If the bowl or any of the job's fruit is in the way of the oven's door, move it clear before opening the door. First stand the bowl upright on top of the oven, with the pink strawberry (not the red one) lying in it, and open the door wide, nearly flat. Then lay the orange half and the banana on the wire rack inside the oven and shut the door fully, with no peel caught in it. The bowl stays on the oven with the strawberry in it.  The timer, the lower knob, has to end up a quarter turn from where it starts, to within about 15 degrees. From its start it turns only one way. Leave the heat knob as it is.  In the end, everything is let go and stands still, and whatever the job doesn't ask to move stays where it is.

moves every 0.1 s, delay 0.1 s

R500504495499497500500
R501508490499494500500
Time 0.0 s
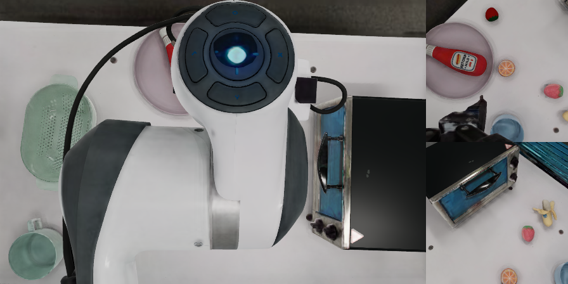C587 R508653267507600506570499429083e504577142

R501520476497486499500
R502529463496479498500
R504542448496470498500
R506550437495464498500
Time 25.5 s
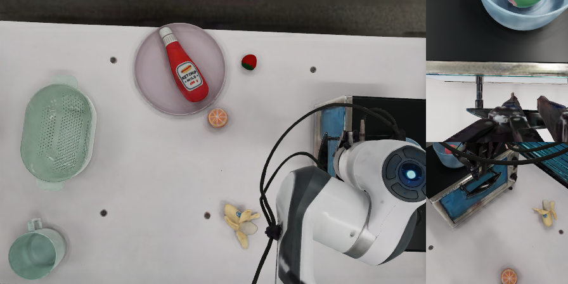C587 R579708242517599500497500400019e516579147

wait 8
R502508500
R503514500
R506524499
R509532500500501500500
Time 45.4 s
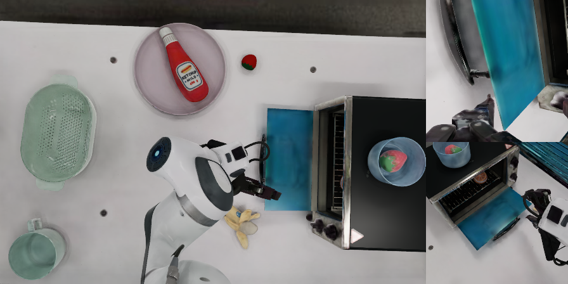C587 R543735222566572476569430481069e496587164

R460515483461476520500
R459516482461476521500
R460518480462475523500
R460519479463476524500
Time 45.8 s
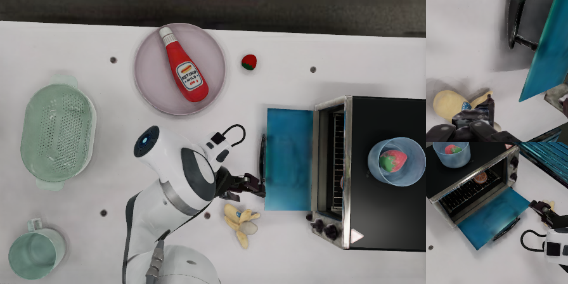C587 R533739217562571467579444525069e494590169

R462521477464476526500
R463522476465477526500
R470524479470481523500
R475527482474485520500
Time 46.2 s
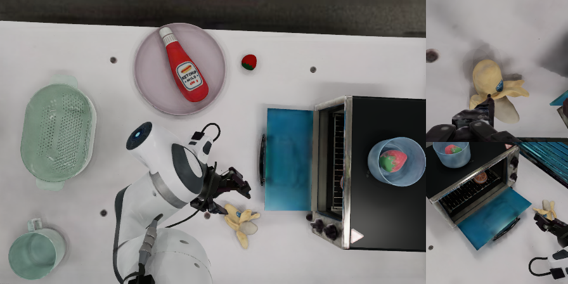C587 R524745211557571458576474560069e493594174

R482524487481491516500
R486520491486495512500
R487512495491499509500
R486505497494500508500
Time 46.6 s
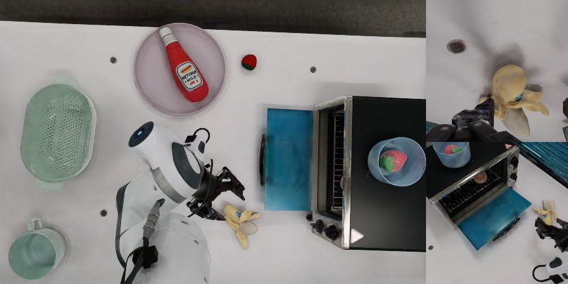C587 R523752208555569454570492571069e493599179

R485501498495501507500
R484499498496501507500
R484499498496501507500
R485499497496501507500
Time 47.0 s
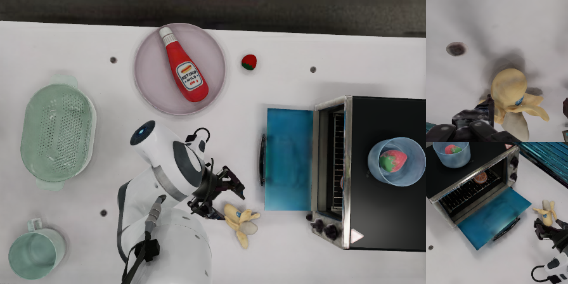C587 R523753208554569453570494571069e494600181

R489498497496501505500
R494497497497501503500
R497498498
R499499499
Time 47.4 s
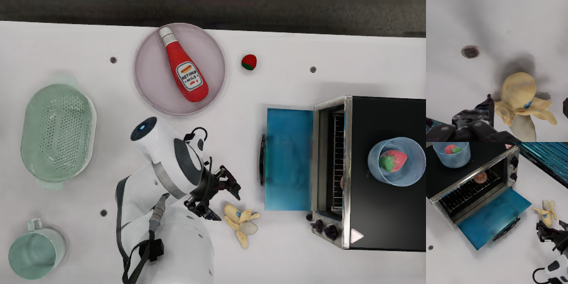C587 R519753207550571450571499571069e495600181

hold
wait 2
R502506496
R504511493500502500500
R508520488
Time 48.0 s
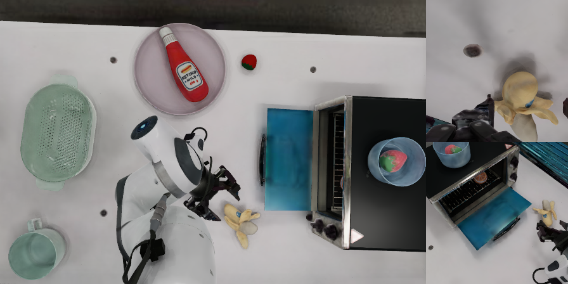C587 R519753207550570450571500571069e495601181

R511528485501504500500
R511528486501504500500
R510525488502504499500
R507517493503503499500
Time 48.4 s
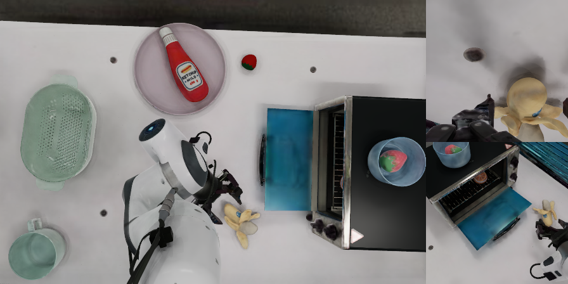C587 R521758203548570447572503569069e496603183

R505510497504502498500
R503504500504501498460
R503500501504501498460
R503500501504501498460
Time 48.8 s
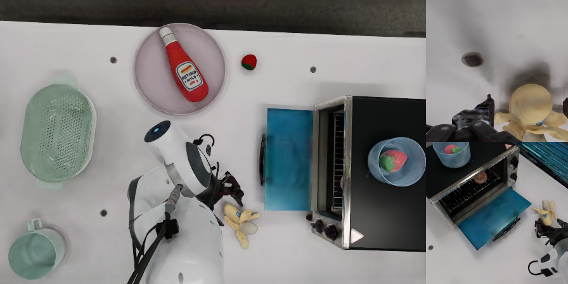C587 R522761202547569446573503568061e497605185

R503501500504501498460
R503501500504501498460
R503501500504501498471
R503500500504501498471
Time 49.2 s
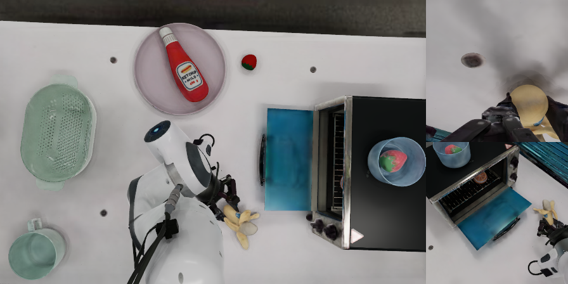C587 R522761202547570446574503568029e497605185

R503500500503500499471
R503499500
R502498500
R502498500
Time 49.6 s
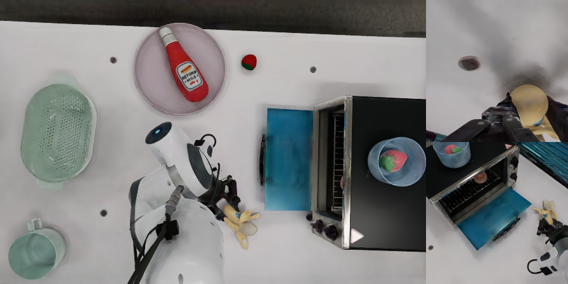C587 R522762202547571447575501567029e497604185

R502498500
R502498500
R502499501
R502499501
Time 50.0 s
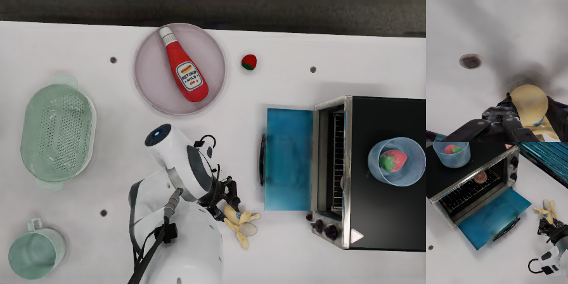C587 R522761202547571448574500567029e496604184

R502499501
hold
hold
hold
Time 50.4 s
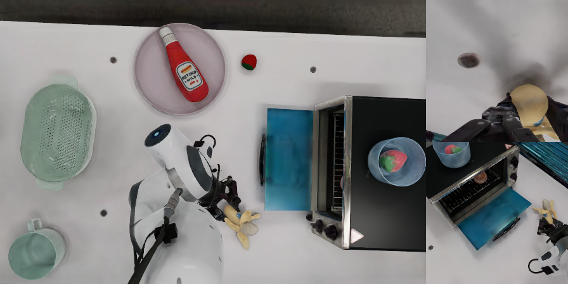C587 R523761202548571448574500567029e496603183

hold
R500491500
R500483500
R495461495
R490441489
R484428489499498500490
R478423491498496501490
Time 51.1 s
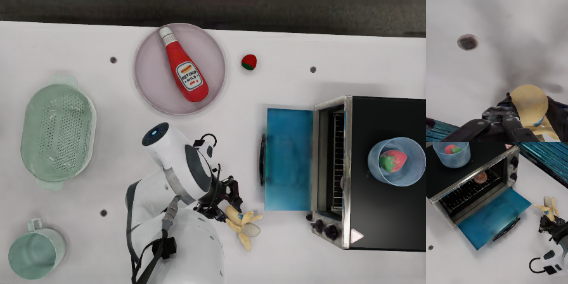C587 R523752202549570448574498568029e497599179

R494441516498493501490
R512462540496490502490
R532483561495485501490
R545497574493480498490
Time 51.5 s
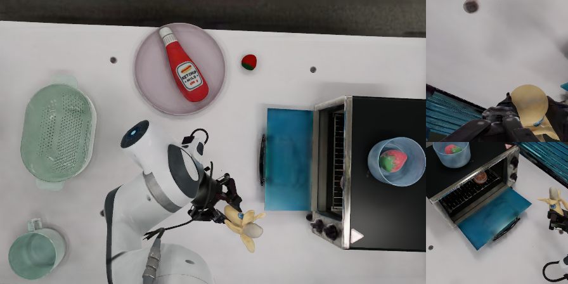C587 R523734208555570454568495573029e496590169

R551506580491475496490
R551511582490471494490
R551515581490469493490
R551516580491468493490
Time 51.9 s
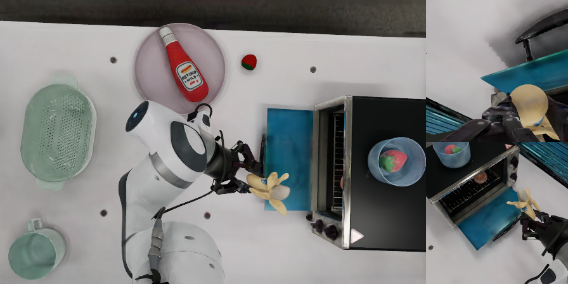C587 R539731231569565469546494589029e497594175

R557516568492472495490
R563514556492475496490
R569513537493482497490
R573512522494487499490
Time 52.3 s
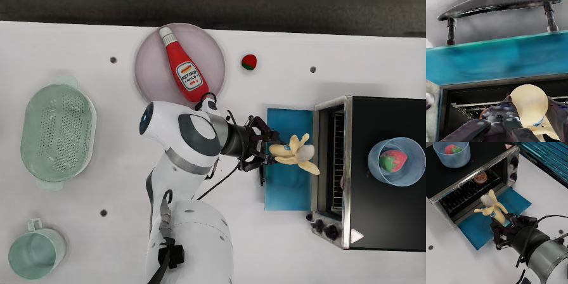C587 R556733250581558488517495598029e498600181

R574512510495491500490
R574513503495493500490
R571513499496494500490
R569513498496495500490
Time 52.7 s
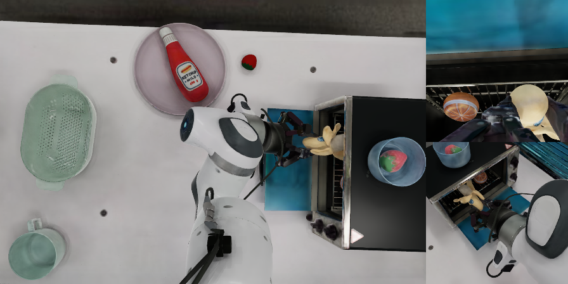C587 R579734254583556495508496600029e505601182

R564514499496496500490
R561514499496497501490
R553516502496497501490
R547518505496498500490
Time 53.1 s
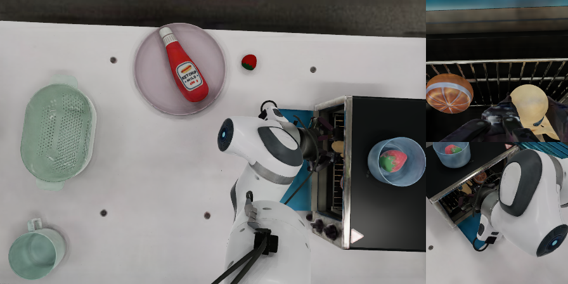C587 R598735251583556497505497600029e512602182

R531520509496498500490
R518523511497498499490
R509520512497498499490
R506515511497498499490
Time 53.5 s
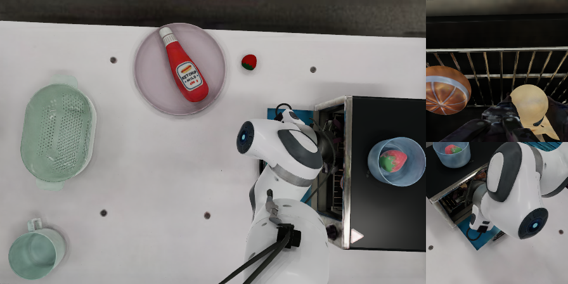C587 R606738250583556497505498600029e515604184

R506511511
R506508510
R505507510
R505507509
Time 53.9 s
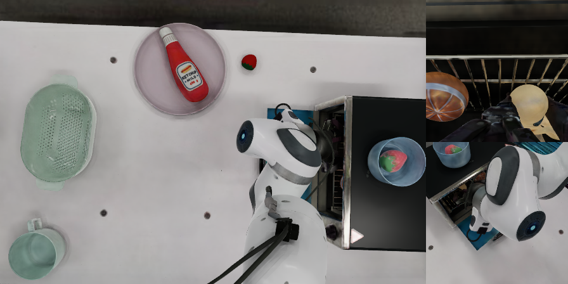C587 R606740251583556497505498600029e515606185

R505507508
R504506505
R503504503
R502501500
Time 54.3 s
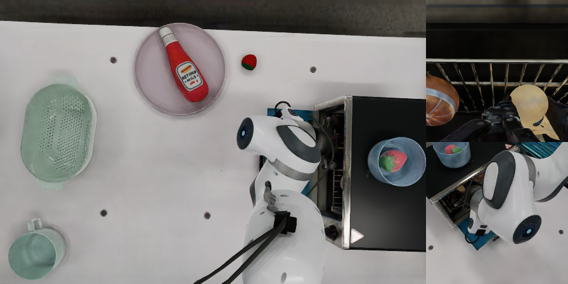C587 R607742253583556497503500600029e516608187

R501499499
R501498497
R500498497
R500498497
R499498497
R499499497
R499499497
R499499498
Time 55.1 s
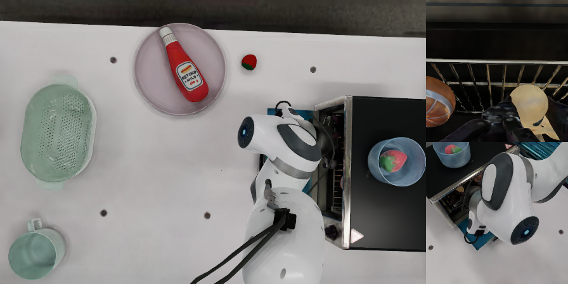C587 R608742253583555497503500600029e516609187

R498499498
R498499498
R498499498
R498499498500500501529
R499499498500500501529
R498499498500500501529
R498499498500500501523
